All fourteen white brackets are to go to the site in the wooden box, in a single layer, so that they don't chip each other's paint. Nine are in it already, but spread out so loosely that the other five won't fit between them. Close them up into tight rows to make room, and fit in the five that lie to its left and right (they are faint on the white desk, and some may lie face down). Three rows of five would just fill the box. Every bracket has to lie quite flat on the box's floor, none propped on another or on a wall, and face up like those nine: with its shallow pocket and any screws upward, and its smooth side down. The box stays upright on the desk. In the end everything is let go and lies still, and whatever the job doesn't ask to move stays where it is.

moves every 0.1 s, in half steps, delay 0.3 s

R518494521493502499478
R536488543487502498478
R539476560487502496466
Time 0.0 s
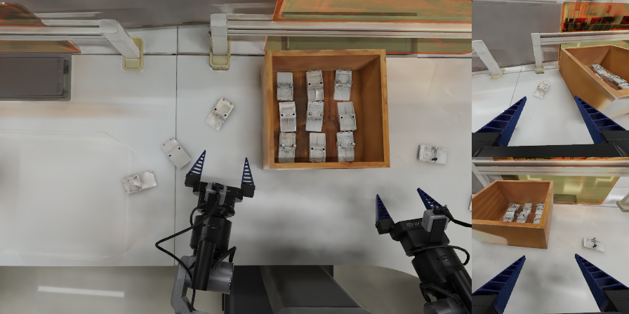C587 R606707240487556582599501516104e625647122 L498710262516527595599499484104e479661135

R533478560484502496476
R512474564483504497466
R499472568482504496477
R475470566480502497472
R463474562477504497482
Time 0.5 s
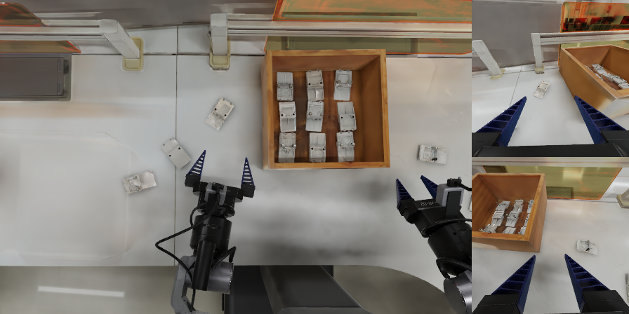C587 R613705250490568573599501513056e632657138 L498710262516527595599499484104e479661135

R447478555480502497481
R440480548482502498489
R435486536482502498490
R433486532484502498494e481486614
R430488526484502498500e533452625
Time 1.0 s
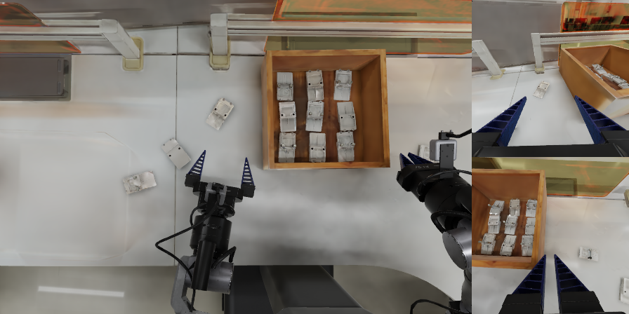C587 R605700264495581558600500509016e632669175 L498710262516527595599499484104e479661135

R435490522484500496500
R438490519486500494500
R436492518486500497500
R435492516486500497500
R433492512486502497500e463444579
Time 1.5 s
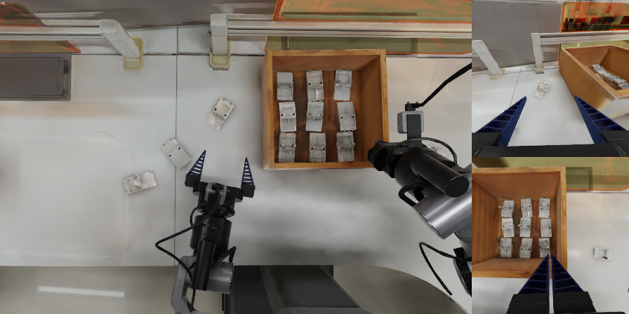C587 R588697270496589545600502506007e632661206 L498710262516527595599499484104e479661135

R432492511486502497493e451450568
R432494511486500497493
R435496508487502498500
R448498504490502499500
R458498502493502499500e470462529
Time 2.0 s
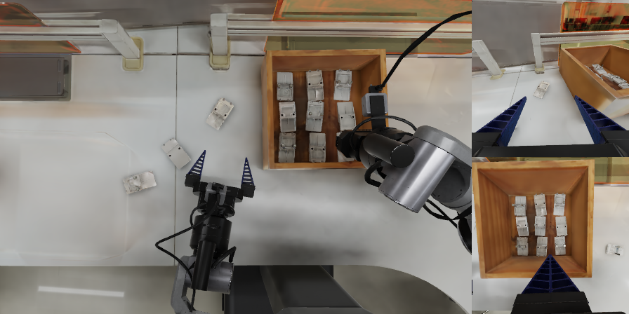C587 R570695273498595533600501504000e624648226 L498710262516527595599499484104e479661135

R477498500e493462527
R486498506497500497500
R482500501496500499500
R476500501494500500500
R482500501e494466520
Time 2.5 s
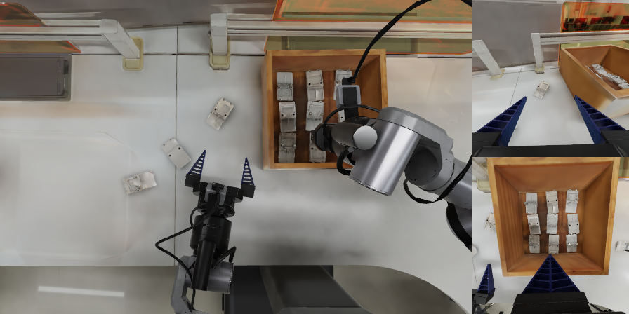C587 R559694274499597526600500503000e614641234 L498710262516527595599499484104e479661135

R486500500e501460521
R494498506499500499500
R490500501
R487500501
R486498500497500500500e494466514
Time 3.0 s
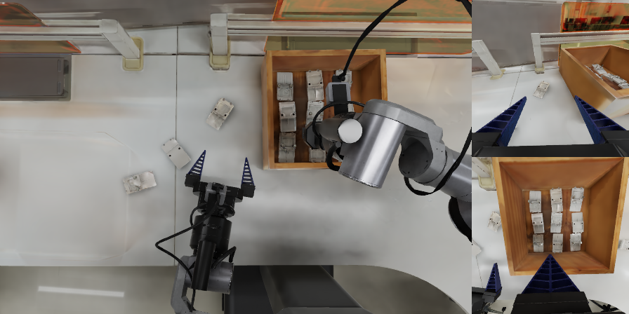C587 R554694274499597523600500502000e612635237 L498710262516527595599499484104e479661135

R493500501e503460517
R504498507
hold
hold
hold
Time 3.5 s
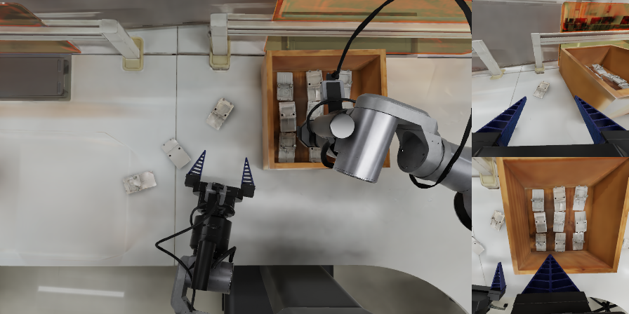C587 R552694274499598521600501503000e610630239 L498710262516527595599499484104e479661135

R500528497497502500500
R500556492492502500500
R502572487490500499500
R503570489490500499500
R503570489490500499500e489514494
R504570490490502499500e487514493
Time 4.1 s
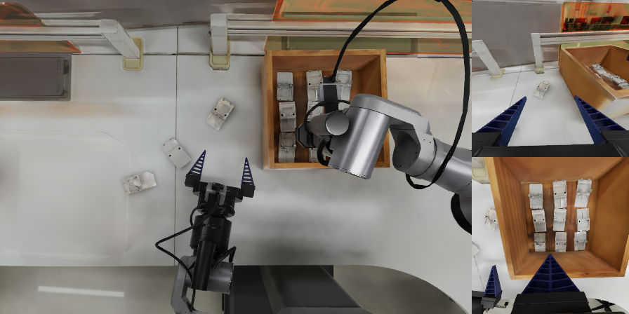C587 R552701273499598517600501502000e610632238 L498710262516527595599499484104e479661135

R503568492490500499500
R501570490492500500500
R503568492
R503564492496502499500
R501540493
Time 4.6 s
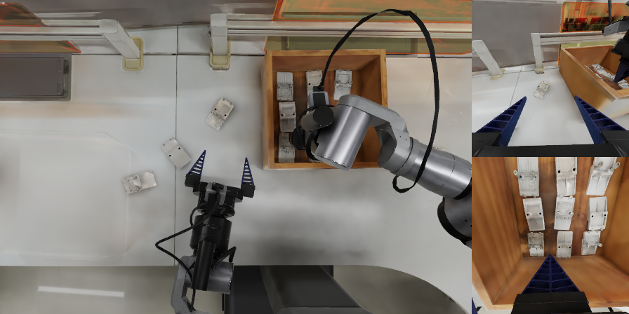C587 R552719271499600509600501502000e606637236 L498710262516527595599499484104e479661135

R503532494
R501534499
R503536494
R503518497500500500514
R503506497500500500507
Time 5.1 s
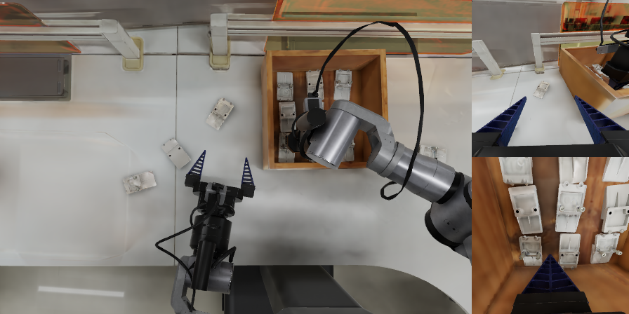C587 R552731269499600507600500501000e603641233 L498710262516527595599499484104e479661135

R503502500500500500519
R504502501500500500514
R506500500500500500530
R506500500500500500522e507490507
R506502500500500500532e507490507
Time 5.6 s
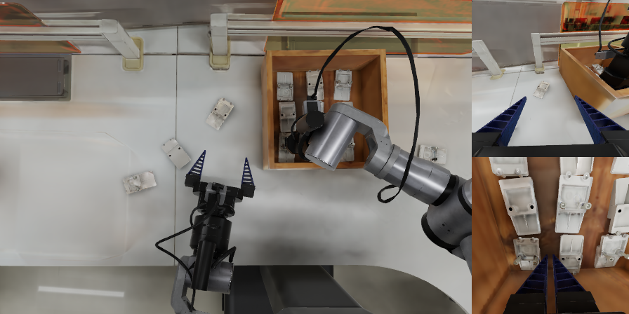C587 R552734269500600507600500501016e602643232 L498710262516527595599499484104e479661135

R506500503501498499522
R506500500500500500532
R504500499500500500522
R506500500500500500532
R506500497500500500522
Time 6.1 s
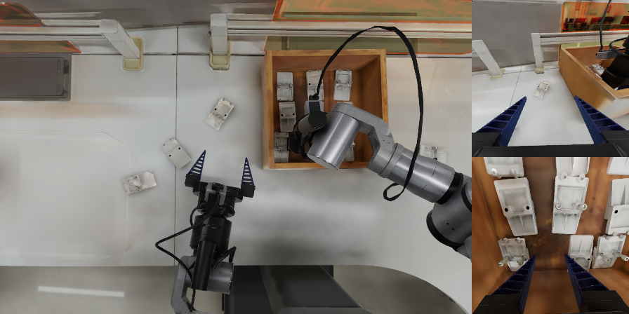C587 R554734269500600507600500502066e603642233 L498710262516527595599499484104e479661135

R510502499500500500512
R506502497
R509502497
R511500497
R510500499
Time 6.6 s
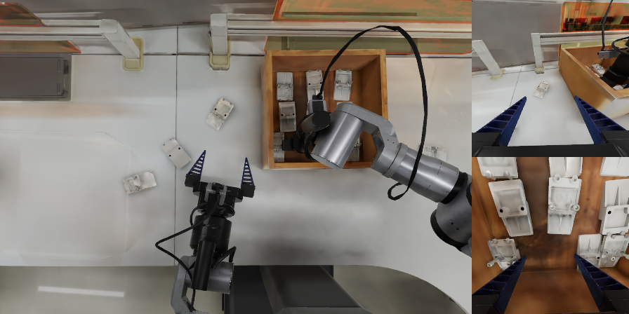C587 R556734269500600507600500501102e605642233 L498710262516527595599499484104e479661135

R504502499
hold
hold
hold
R496496501503500500479
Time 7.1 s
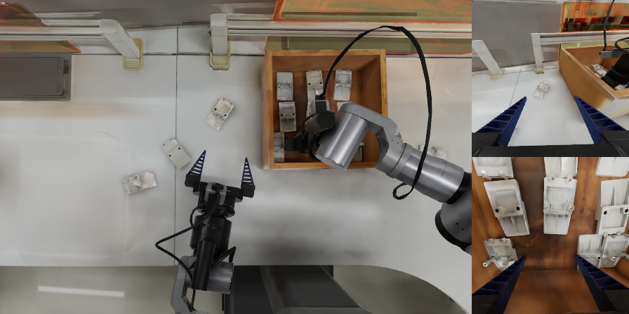C587 R558734269500600507600500501102e607642233 L498710262516527595599499484104e479661135

R491492508506500500479
R489488511507498499467
R487486513508498500477
R486486511507498501467
R487488513507500501477
R487488515508500500467
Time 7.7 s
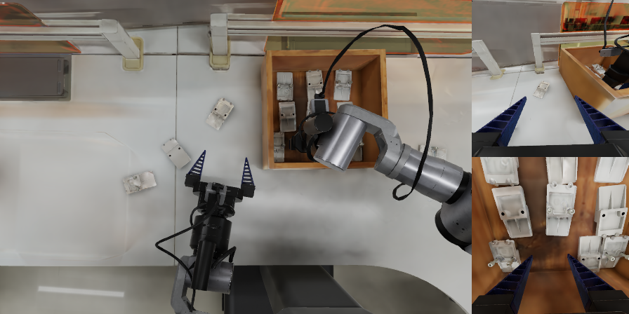C587 R556732271500599511600500501068e607641234 L498710262516527595599499484104e479661135

R487488513508500500477
R486488520511500500469
R486488531514498500480
R490492549520498500493
R495496566525500500500
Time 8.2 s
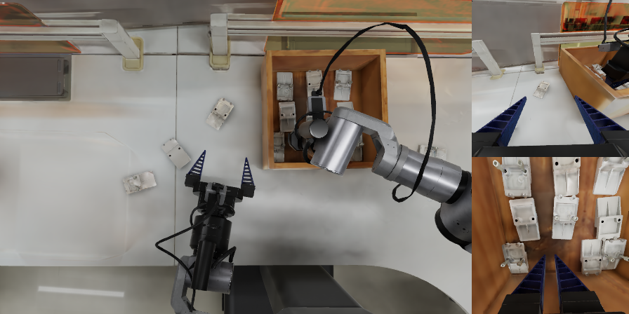C587 R553730274500598518600500501014e606640234 L498710262516527595599499484104e479661135

R499504568525500500500
R498510558520500500500
R500508534511500500500
R501518518506500500500
R500526514
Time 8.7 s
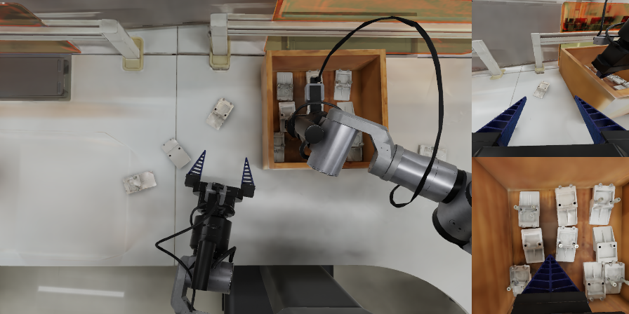C587 R551729288499593536600500502000e604640234 L498710262516527595599499484104e479661135

R503526509
R503510506501500499514
R503502500501500499507
R503500500500500500518
R506500500500500500513
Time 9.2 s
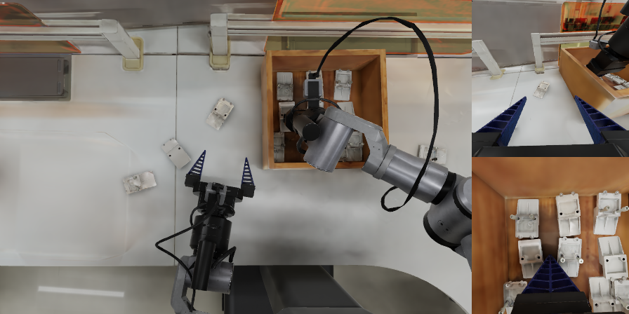C587 R551734293499592540600500502001e601642233 L498710262516527595599499484104e479661135

R507500501500500500530
R506500500500500500522
R506500500500500500532
R504500499500500500522e506490506
R506500500500500500532e507490507
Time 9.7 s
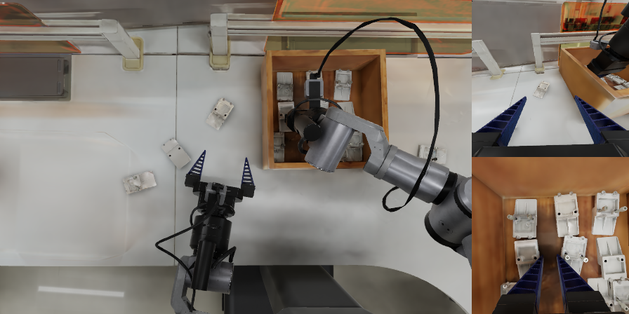C587 R552734293499592540600500502035e602642233 L498710262516527595599499484104e479661135

R504498504503500500522
R504498501501500501533
R504500499500498500523
R508500500500500500512
R510500499
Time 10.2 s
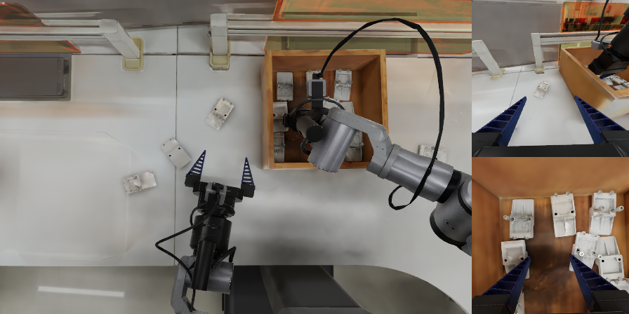C587 R554734293499591540600500502085e603640234 L498710262516527595599499484104e479661135

R514500500
R513500502
R511500500
R504500499
hold
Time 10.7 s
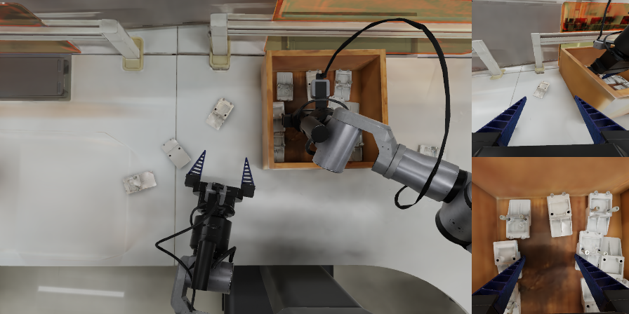C587 R556734293499591540600501502102e606640234 L498710262516527595599499484104e479661135

hold
hold
R496496504503500500480
R490492510506500500480
R486488511507498501468
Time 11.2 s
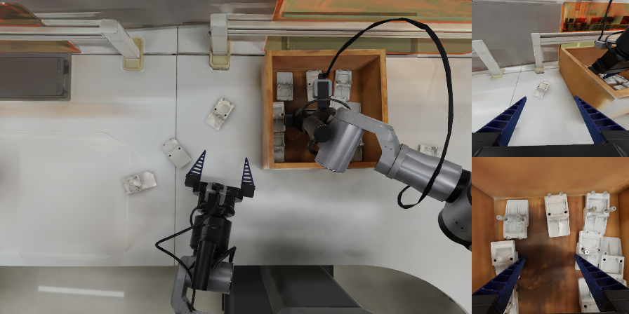C587 R557734293499591540600501502102e607640234 L498710262516527595599499484104e479661135

R484486513507498501478
R486488511507500501467
R486488511508500503477
R484488510508500503467
R486488511507500501478
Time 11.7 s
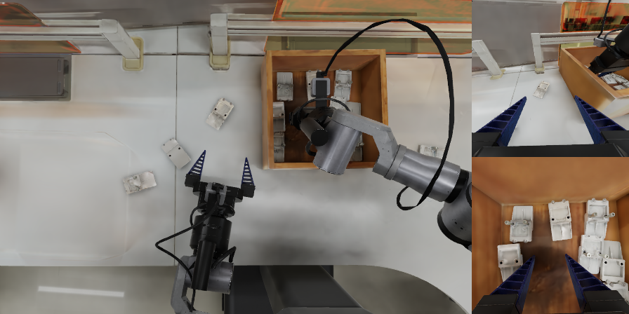C587 R555732295498589545600501502058e606640234 L498710262516527595599499484104e479661135

R486488517510500501468
R486486525513500502478
R491492545518500504491
R494496562523500506500
R502508562521502504500
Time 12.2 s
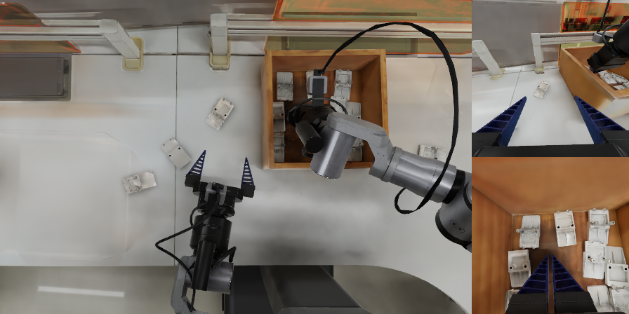C587 R552729299497585552600503502004e605640234 L498710262516527595599499484104e479661135

R501514555520502503500
R504512533513500502500
R504520516
R501528513
R503524509501502501500
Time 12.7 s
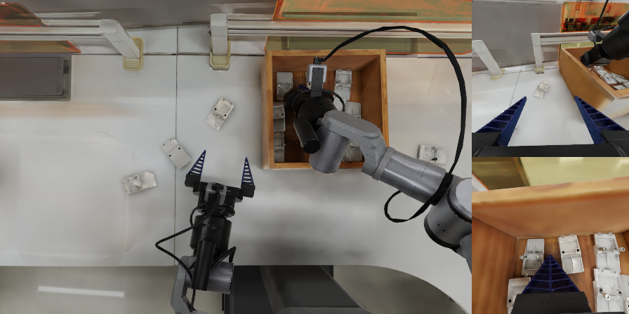C587 R550729312494574567600507502000e600643232 L498710262516527595599499484104e479661135

R507510504501502501514
R507502501501500499507
R504500501500500497516
R503500500500500497511
R506500500500500497529
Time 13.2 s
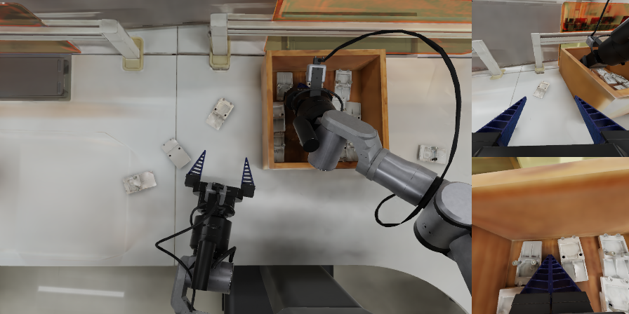C587 R550733315493573568600507502005e596645231 L498710262516527595599499484104e479661135

R507498501500500497522
R507498501500500497533
R507498501501500496523
R507498501500500494533
R507498501499500496523
